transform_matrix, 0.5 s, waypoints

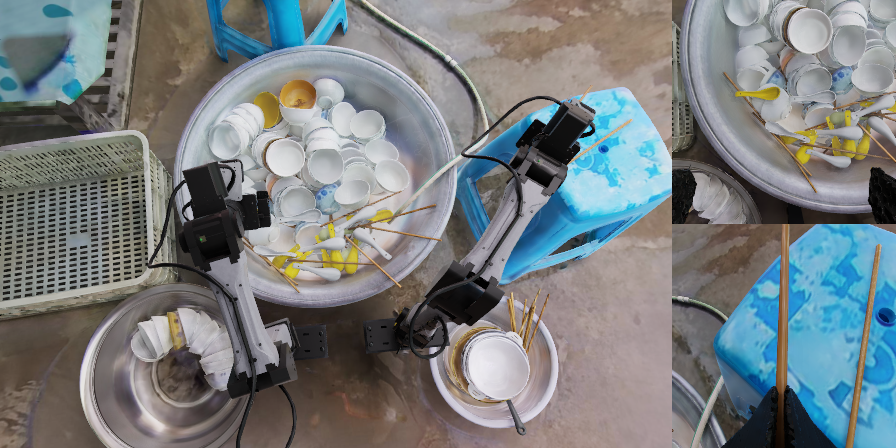R 366 -469 565, 52 -55 -66, -70 -71 3, 6. L 270 197 575, 47 0 -88, 1 -100 0, 94. Camera -21 24 1418, 27 -2 -96, -9 -100 0
right matrix: 0.481 -0.704 0.523 0.366 -0.446 -0.710 -0.546 -0.469 0.755 0.030 -0.655 0.565; gripper: 0.006
left matrix: 0.883 0.006 0.470 0.270 0.005 -1.000 0.004 0.197 0.470 -0.001 -0.883 0.575; gripper: 0.094

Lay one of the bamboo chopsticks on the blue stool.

right matrix: 0.338 -0.875 0.345 0.370 -0.611 -0.483 -0.627 -0.560 0.716 0.001 -0.698 0.529; gripper: 0.000
left matrix: 0.883 0.006 0.470 0.270 0.006 -1.000 0.003 0.197 0.470 0.000 -0.883 0.575
